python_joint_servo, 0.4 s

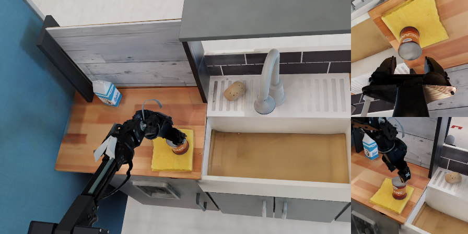R joints -1 -3 37 -14 37 34, 295 -25 102, 33 -15 -93, 42 91 1, 52. Camera 9 -246 797, 41 27 -87, 11 -96 -24
arm.servo_j([-0.013, -0.044, 0.640, -0.236, 0.649, 0.593])
arm.gripper.move(0.052)

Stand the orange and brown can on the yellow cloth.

arm.servo_j([-0.015, -0.018, 0.640, -0.243, 0.645, 0.598])
arm.gripper.move(0.053)
